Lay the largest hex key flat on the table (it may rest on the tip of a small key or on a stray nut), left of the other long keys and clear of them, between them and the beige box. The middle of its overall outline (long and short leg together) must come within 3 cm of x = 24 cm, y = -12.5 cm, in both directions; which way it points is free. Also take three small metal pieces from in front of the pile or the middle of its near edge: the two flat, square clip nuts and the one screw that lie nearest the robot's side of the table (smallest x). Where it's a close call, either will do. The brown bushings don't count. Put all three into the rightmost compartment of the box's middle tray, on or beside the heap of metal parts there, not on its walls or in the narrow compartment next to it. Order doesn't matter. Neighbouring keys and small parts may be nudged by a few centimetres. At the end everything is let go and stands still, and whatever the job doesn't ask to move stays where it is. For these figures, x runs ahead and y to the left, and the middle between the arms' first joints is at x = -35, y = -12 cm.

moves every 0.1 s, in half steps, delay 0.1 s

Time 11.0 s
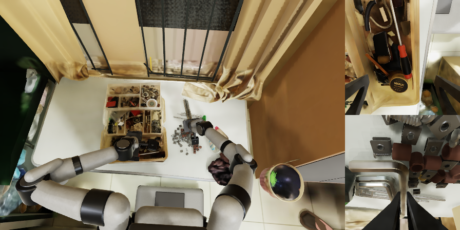C567 R527797366490588546402499481008e567701286 L456754313500600502494502400089e399667262

R456462525
R433476525500500498492
R418480528
R424480531
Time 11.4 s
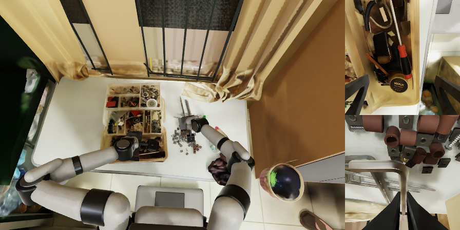C567 R520793369492588546402501481008e564700288 L456754313500600502494502400089e399667262

R429484528
R448498522
R459504518
R478516510
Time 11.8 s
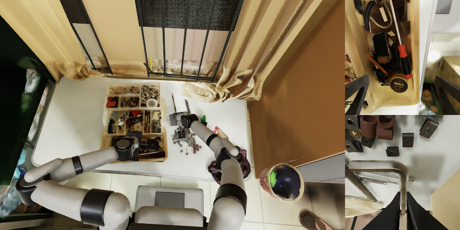C567 R508793373492588547402501482008e554701291 L456754313500600502494502400089e399667262

R486520507
R492516507
R492510507
R489502512
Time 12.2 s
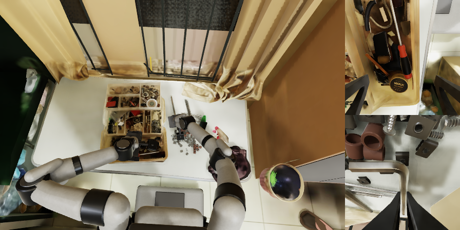C567 R507799373493589546402502481008e549704291 L456754313500600502494502400089e399667262

R492504509
R495504503
hold
hold
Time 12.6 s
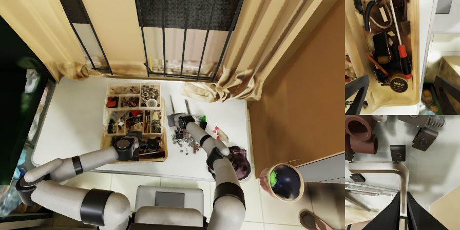C567 R506799374492588547402501481008e547704292 L456754313500600502494502400089e399667262

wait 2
R500500498498500500526
R500498498498500500526
R500496502500500500521
R499488506
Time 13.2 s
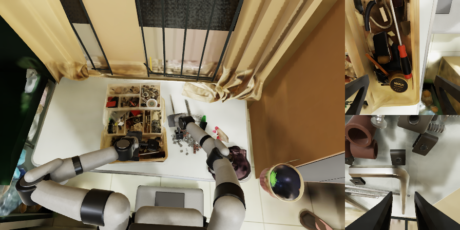C567 R506800374492588547402501481031e547704292 L456754313500600502494502400089e399667262

R499464504
R500442502
R511430488497500497500
R522430474493502496500
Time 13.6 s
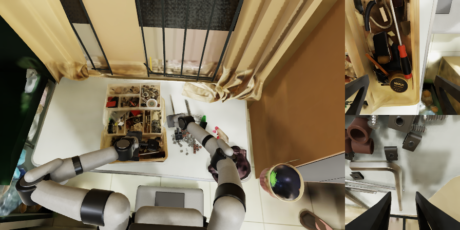C567 R505795372491589545402500481033e552702291 L456754313500600502494502400089e399667262

R534448438485500495500
R543462415479500493500
R545472403475500491500
R541472404475502491500
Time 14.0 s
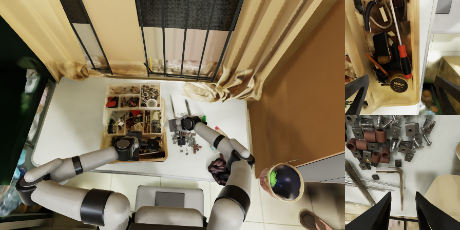C567 R509787357493594533402499482033e565696288 L456754313500600502494502400089e399667262

R527478400471502492500
R522484398469500493500
R516496403467500493500
R513506409467500491500
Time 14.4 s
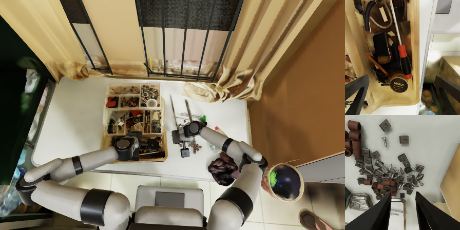C567 R514785335497599512401499484033e573691284 L456754313500600502494502400089e399667262

R508528442483498494500
R504548472
R500550490
R498544491
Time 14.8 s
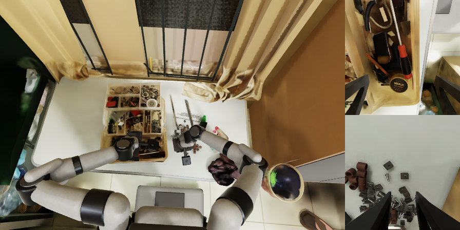C567 R516792325501600500402501483033e574693283 L456754313500600502494502400089e399667262

R493518503
R492500507
R496494509
R498494508
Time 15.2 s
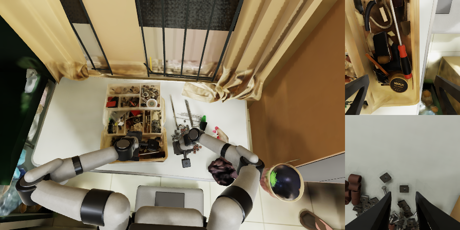C567 R516797323501600499402501482033e572697283 L456754313500600502494502400089e399667262

R498494508
R496494507
R499494506
R497496503
R498498502
R500498502
R499502504
R499506506
R496510507
R499508506
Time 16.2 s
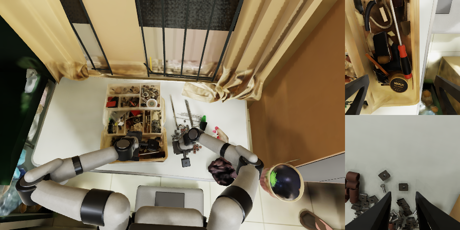C567 R516797325501600500402501482033e572697284 L456754313500600502494502400089e399667262

R498508502498502502500
R496512499
R498514500
R498510498
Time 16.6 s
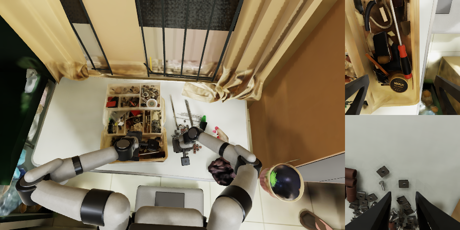C567 R515799326500600501401500484033e570698284 L456754313500600502494502400089e399667262

R499510496
R500512498
R501514496
R499510494
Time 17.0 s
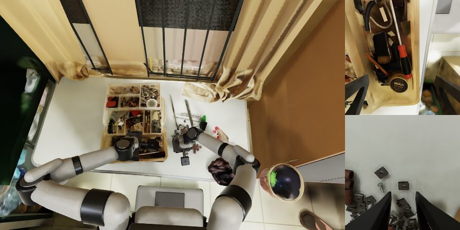C567 R515800327500600501401500484033e570699284 L456754313500600502494502400089e399667262

R499508494
R499508496
R501510496
R499508496
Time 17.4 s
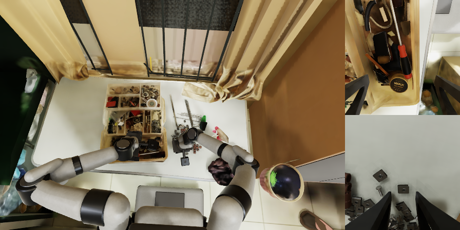C567 R515802327500600501401500484033e569700284 L456754313500600502494502400089e399667262

R501508496
R501508496
R501510496
R501510496
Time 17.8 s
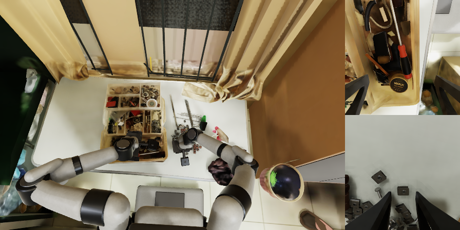C567 R515802327500600501401500483033e569700284 L456754313500600502494502400089e399667262

R500500500
R500500500500500500500
hold
hold
R500502498500500500476
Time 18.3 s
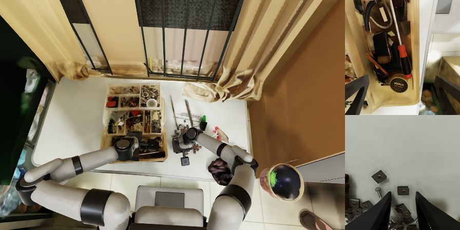C567 R515802327500600500402500483033e568700284 L456754313500600502494502400089e399667262

R500502498500500500476
R500502498500500500487
hold
hold
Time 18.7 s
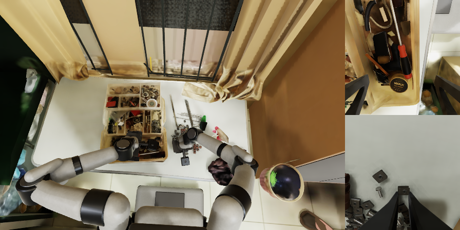C567 R515802327500600501402500483013e569700284 L456754313500600502494502400089e399667262

hold
R500502498500500500506
hold
R500502498
R498502500
R498474500
R500446500
R492416510502502500500
R492404529509504498500
R480398537513506499500
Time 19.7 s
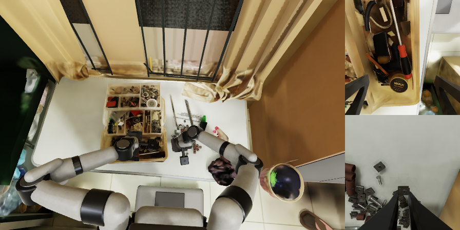C567 R513792327499600501401499484013e571695284 L456754313500600502494502400089e399667262

R473396539515506499500
R468396544515508499500
R466396546514508501500
R450412551514506501500
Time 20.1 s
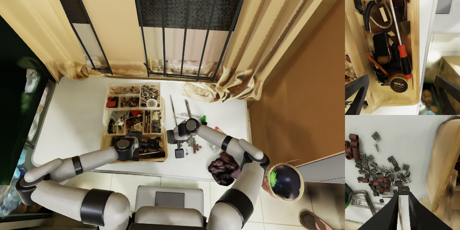C567 R507773335499599510401500489013e572686286 L456754313500600502494502400089e399667262

R433428555516506499500
R410456557514506501500
R404476555512506501500
R416496550510506500500
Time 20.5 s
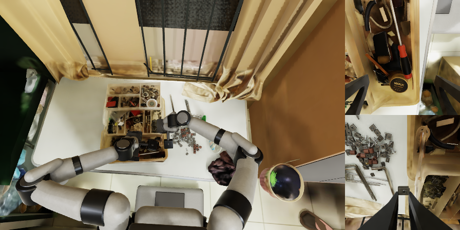C567 R493761346499598521400500494013e565684290 L456754313500600502494502400089e399667262

R424508541510504500500
R452530525
R470542514
R482544506
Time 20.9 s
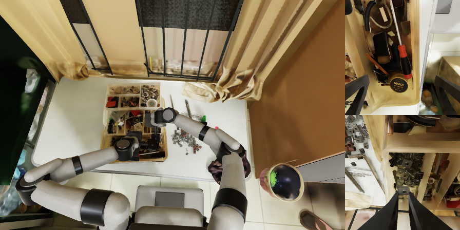C567 R481764354500596526400500497013e553688295 L456754313500600502494502400089e399667262

R489542502
R492522498
R495506497
hold
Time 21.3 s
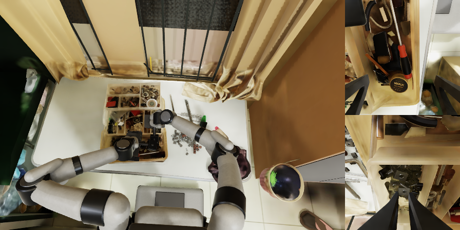C567 R479770355499597526400500498014e549692295 L456754313500600502494502400089e399667262

hold
hold
R498498500500498500514
R500496500500498500509
R500496500
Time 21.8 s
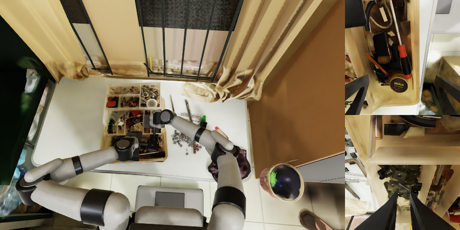C567 R479770355499597526400500498020e549692295 L456754313500600502494502400089e399667262

R500496500
R507468495
R514440491
R551440474495494497500
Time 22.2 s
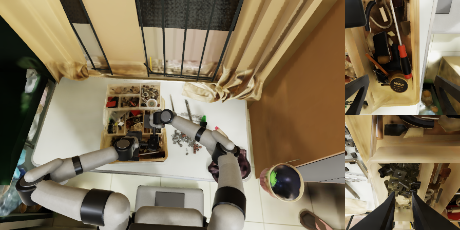C567 R479767354498597526400499497023e551690294 L456754313500600502494502400089e399667262

R584460461491490496500
R613490450487486493500
R616510443485484493500
R605532438482484496500
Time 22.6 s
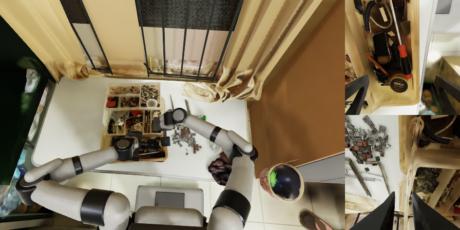C567 R494761345499598519401501489023e564683291 L456754313500600502494502400089e399667262

R596544443484484497500
R588564449484482497500
R580578450484482497500
R569588453482484496500
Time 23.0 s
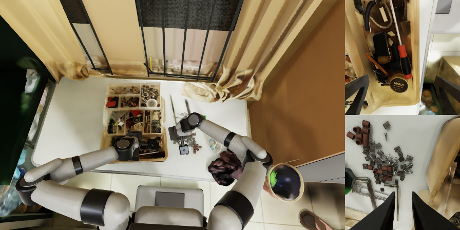C567 R512770335498600509403501476023e574683286 L456754313500600502494502400089e399667262

R564588458484486497500
R543582472490492498500
R520578482
R508566490
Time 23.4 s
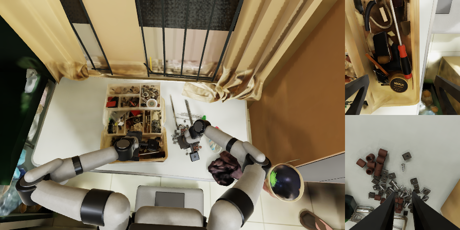C567 R523787329500600501405501468023e575690284 L456754313500600502494502400089e399667262

R493552494
R492524500
R496506501
hold
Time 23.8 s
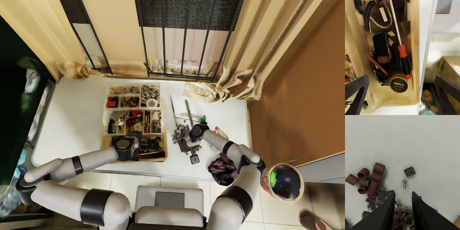C567 R523796327501600500406500467023e573696283 L456754313500600502494502400089e399667262

R499498504
R497498503
R499498504
hold
hold
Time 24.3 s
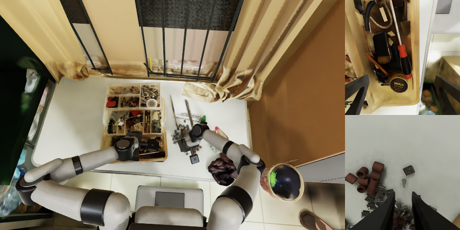C567 R523796327500600500405500467023e573696283 L456754313500600502494502400089e399667262

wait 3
R500504498
R498510498
R497514495500502500500
R497510495
R498510498
